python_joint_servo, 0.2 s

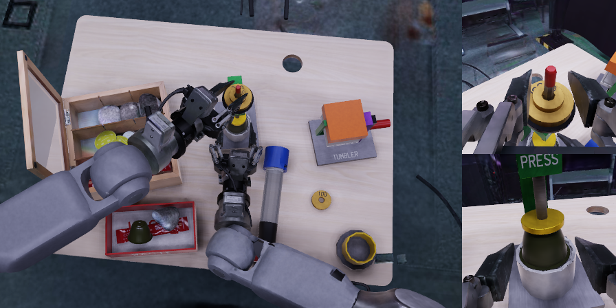R joints -33 71 -47 86 44 8 64, 562 18 67, 97 5 -25, 5 -100 1, 62. L joints 19 -41 31 -111 -61 20 -15, 574 20 240, 73 -58 -37, -62 -78 0, 35. Camera 169 -5 1165, 29 3 -96, 9 -100 0
right.servo_j([-0.577, 1.241, -0.829, 1.494, 0.773, 0.141, 1.114])
right.gripper.move(0.062)
left.servo_j([0.334, -0.723, 0.545, -1.936, -1.068, 0.356, -0.267])
left.gripper.move(0.035)

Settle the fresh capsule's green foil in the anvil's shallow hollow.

right.servo_j([-0.577, 1.250, -0.814, 1.473, 0.774, 0.139, 1.098])
left.gripper.move(0.036)
